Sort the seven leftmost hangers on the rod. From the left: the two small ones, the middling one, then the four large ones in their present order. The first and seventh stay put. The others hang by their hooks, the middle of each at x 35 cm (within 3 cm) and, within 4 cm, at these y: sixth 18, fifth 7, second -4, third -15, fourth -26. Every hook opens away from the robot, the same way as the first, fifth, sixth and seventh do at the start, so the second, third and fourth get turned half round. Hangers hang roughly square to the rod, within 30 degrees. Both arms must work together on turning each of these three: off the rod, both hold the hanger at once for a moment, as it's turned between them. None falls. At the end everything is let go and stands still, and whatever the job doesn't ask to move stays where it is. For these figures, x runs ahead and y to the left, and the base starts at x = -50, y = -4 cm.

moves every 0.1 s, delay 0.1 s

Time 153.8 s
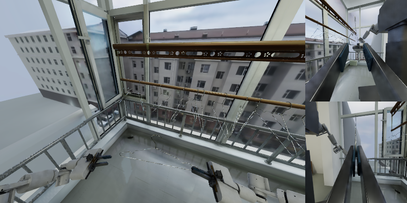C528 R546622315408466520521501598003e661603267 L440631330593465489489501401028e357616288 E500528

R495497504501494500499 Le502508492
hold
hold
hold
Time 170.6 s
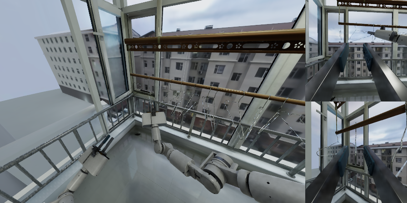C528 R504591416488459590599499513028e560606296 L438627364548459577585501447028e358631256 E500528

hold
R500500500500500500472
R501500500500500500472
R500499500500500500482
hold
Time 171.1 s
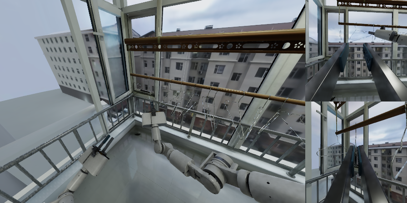C528 R504591416488458590599499513005e560606296 L438627364548459577585501447028e358631256 E500528

hold
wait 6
R500495503
R499490505
R499487507
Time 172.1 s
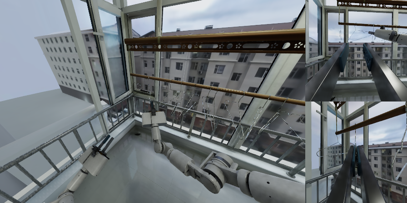C528 R504590417488458590599499513003e560605297 L438627364548459577585501447028e358631256 E500528

R499486509
R499486511
R498486511499500500499
R497486512495500500499
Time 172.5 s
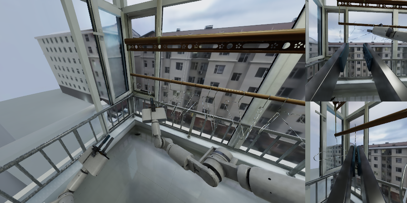C528 R504585421488459591599499513003e559601299 L438627364548459577585501447028e358631256 E500528

R497488514492500499499
R499497508489500499499
R500506502487500499499
R502523489487499500499
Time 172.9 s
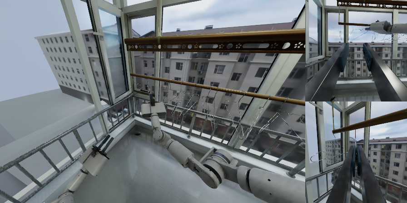C528 R503581425488472595599498512003e559604297 L438627364548459577585501447028e358631256 E500528

R503533479488499500499
R505528462494500500499
R507525448499500502499
R509523442501500501499e518542457
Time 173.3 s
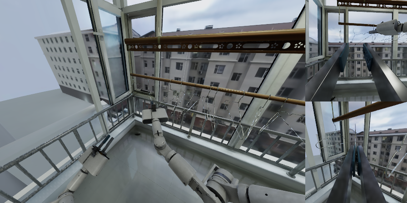C528 R504591413487483598599499513003e560618284 L438627364548459577585501447028e358631256 E500528

R509521441502500500499e524537461
R509519441503500501499
R509516440504500501499
R509514441504500500499
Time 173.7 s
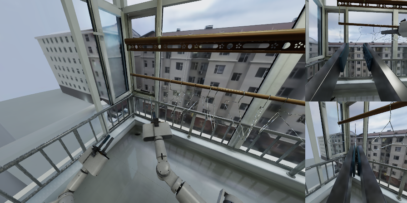C528 R508599388487479597599500513003e568633267 L438627364548459577585501447028e358631256 E500528

R510514440504500500499
R511514440505500501499
R513514441505500501499
R518512442504499500499
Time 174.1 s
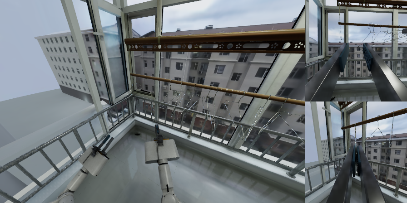C528 R512604362488472595599500513003e580641251 L438627364548459577585501447028e358631256 E500528

R522512443504499500499
R527513446504499500499
R532512447504499500499e543503464
R536512452503499500499e546499466
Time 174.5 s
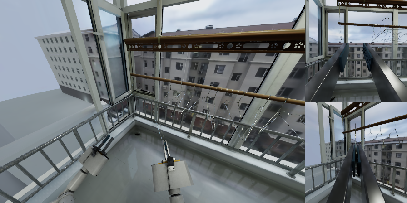C528 R521608341487467593599500514003e594645239 L438627364548459577585501447028e358631256 E500528

R539513454502498500499
R543511456503498500499
R544510459503498500499
R542511461
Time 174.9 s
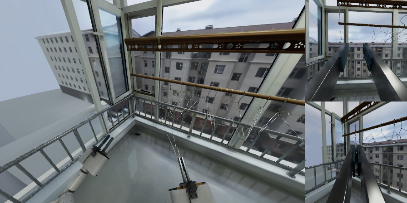C528 R541613318485462591599501517003e618642227 L438627364548459577585501447028e358631256 E500528

R540510462502498499499
R531507471
R522505480501499500499
R511502489
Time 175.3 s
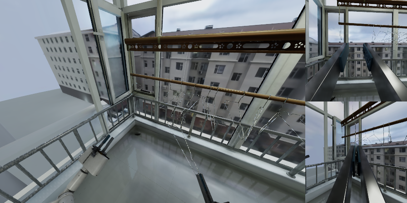C528 R556617305483459590598500519003e635637222 L438627365548459577585501447028e358631256 E500528

R503500497
hold
hold
L511496506499501500500
L522493511499503500500
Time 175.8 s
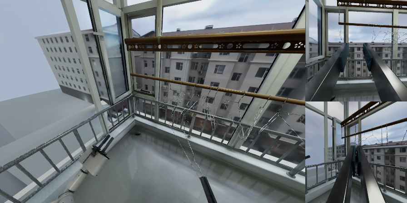C528 R558617303483459589598500519003e637635221 L439627365549459577585501447028e359631257 E500528

L535490518499504501500
L544487523499504501500e528511518
L548485525499505501500e534512521
L549485525499505501500
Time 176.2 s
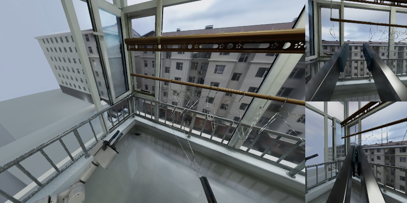C528 R558617303483459589598500519003e637635221 L455623372553461575582500442028e367634264 E500528

L552483526499505501500
L552483527499505501500
L552484526499505501500
L552483526499505501500e541495531
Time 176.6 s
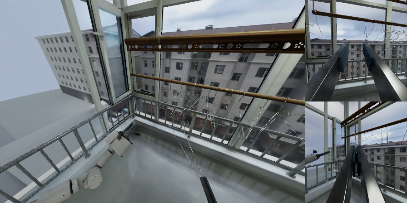C528 R558617303483459589598500519003e637635221 L476617384560464572577501436028e382635276 E500528

L550483526499505500500e541491531
L550484526500505501500
L546482527500504501500
L541481526500503500500
